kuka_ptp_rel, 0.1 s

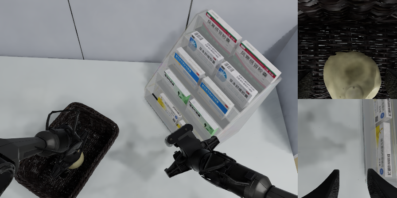R joints 45 75 -37 -28 31 30, 243 -135 149, 47 18 -86, 55 -82 13, 34. L joints -30 105 -43 19 33 -103, 255 209 27, 9 14 -99, 87 -49 1, 86. Camera -20 -7 897, 50 -3 -86, 1 -100 4

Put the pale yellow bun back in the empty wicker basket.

R: GRIP(34.8)
L: PTP_REL {A1 -0.15, A2 -0.83, A3 -0.26, A4 -0.56, A5 1.05, A6 0.49}
L: GRIP(85.9)
